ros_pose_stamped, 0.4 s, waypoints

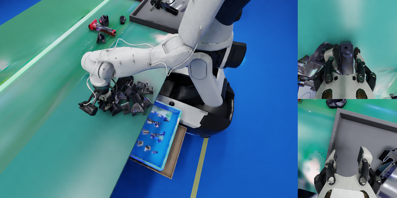R 389 -271 101, 59 17 -79, 27 -96 0, 67. L 301 550 22, 2 26 -96, 99 -11 -1, 42. Camera -1 728 643, 15 -44 -88, -91 -40 4
right_pose: {position: {x: 0.3889, y: -0.2706, z: 0.1007}, orientation: {x: -0.936, y: -0.131, z: -0.323, w: 0.047}}
right_gripper: {position: 0.0671}
left_pose: {position: {x: 0.3012, y: 0.5499, z: 0.0218}, orientation: {x: -0.739, y: -0.660, z: -0.095, w: 0.093}}
left_gripper: {position: 0.0422}

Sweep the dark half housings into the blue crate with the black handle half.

right_pose: {position: {x: 0.3891, y: -0.2703, z: 0.1007}, orientation: {x: -0.936, y: -0.131, z: -0.323, w: 0.047}}
right_gripper: {position: 0.0680}
left_pose: {position: {x: 0.2433, y: 0.5572, z: 0.0218}, orientation: {x: -0.735, y: -0.665, z: -0.093, w: 0.089}}
left_gripper: {position: 0.0000}
